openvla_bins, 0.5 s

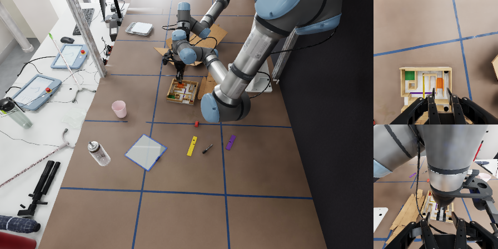R -24 -391 1312, -2 98 18, -100 -3 2, 62. L -38 -283 1362, 0 58 82, 22 -80 56, 35. Camera 1020, -1 -57 -82

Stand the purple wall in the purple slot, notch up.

128 128 128 128 128 128 181 128 128 128 128 128 128 101
